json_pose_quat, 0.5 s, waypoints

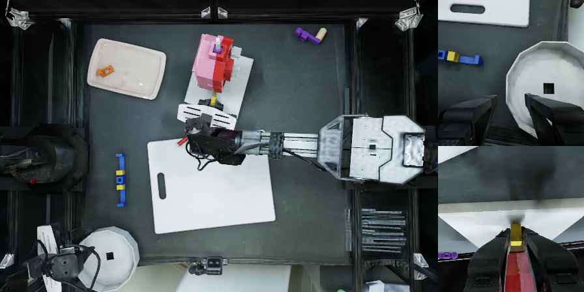R 162 4 34, 53 -12 -84, 26 97 2, 11. L -216 333 83, 6 -40 -92, -99 -17 1, 36. Camera 15 -8 701, 3 -1 -100, 0 -100 1
{"right": {"position": [0.162, 0.004, 0.034], "rotation": [0.281, 0.129, 0.951, -0.026], "gripper": 0.011}, "left": {"position": [-0.216, 0.333, 0.083], "rotation": [0.134, 0.750, -0.630, 0.154], "gripper": 0.036}}

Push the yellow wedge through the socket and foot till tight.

{"right": {"position": [0.179, 0.000, 0.033], "rotation": [0.284, 0.130, 0.950, -0.029], "gripper": 0.000}, "left": {"rotation": [0.135, 0.749, -0.630, 0.155], "gripper": 0.037}}
